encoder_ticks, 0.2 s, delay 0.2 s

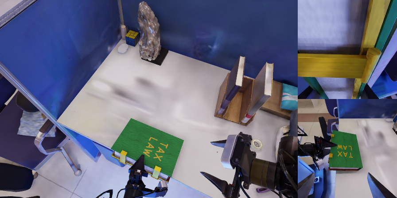R joints -10 90 85 -75 -58 -81, 324 -202 240, 20 83 -51, 97 -23 0, 86. L joints -64 116 52 35 -68 68, 307 -11 67, 97 6 -25, -25 6 -97, 56. Camera 166 -77 747, 50 13 -86, 24 -97 0
1937,3076,3015,1198,1383,1127,86,1321,3370,2637,2447,1273,2818,56

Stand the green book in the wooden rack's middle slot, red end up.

1937,3076,3015,1198,1383,1127,86,1365,3180,2667,2182,1443,2730,16
